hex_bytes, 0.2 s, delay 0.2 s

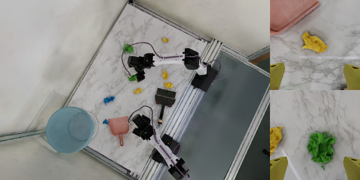R -8 1268 282, -36 90 -23, -48 3 88, 81. L 30 1263 -63, -20 97 11, 49 0 87, 81. Camera 1344, 0 99 14, 100 0 0

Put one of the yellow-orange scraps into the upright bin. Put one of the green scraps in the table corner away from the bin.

7EE7FF83E7F080E81921880480083E8007FA7E9232
